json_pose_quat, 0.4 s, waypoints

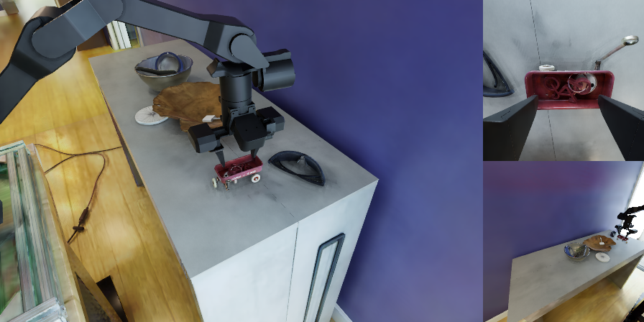R 461 -117 61, -2 1 -100, -99 15 2, 66. Camera 212 -535 454, 40 66 -64, 83 -55 -4
{"arm": {"position": [0.461, -0.117, 0.061], "rotation": [0.007, 0.650, -0.759, -0.010], "gripper": 0.066}}

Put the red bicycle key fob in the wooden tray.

{"arm": {"position": [0.460, -0.125, 0.053], "rotation": [0.007, 0.659, -0.752, -0.010], "gripper": 0.067}}
